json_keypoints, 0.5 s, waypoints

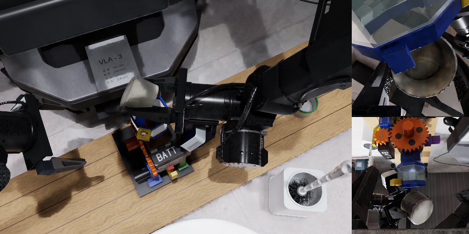R 206 -108 378, -2 61 -79, -100 -6 -2, 100. L 203 23 417, -42 -91 -2, 82 -39 42, 58. Camera 427 4 912, -33 12 -94, 34 94 0
{"right": {"points": [208.8, -181.3, 473.1, 266.0, -104.2, 379.3, 146.5, -112.0, 376.6]}, "left": {"points": [253.0, 131.9, 418.8, 234.8, 7.8, 433.1, 170.8, 37.9, 400.3]}}

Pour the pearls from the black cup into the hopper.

{"right": {"points": [208.8, -181.3, 473.1, 266.4, -104.2, 379.3, 146.0, -112.0, 376.6]}, "left": {"points": [246.2, 158.3, 479.5, 209.4, 54.9, 427.6, 181.9, 76.4, 417.1]}}
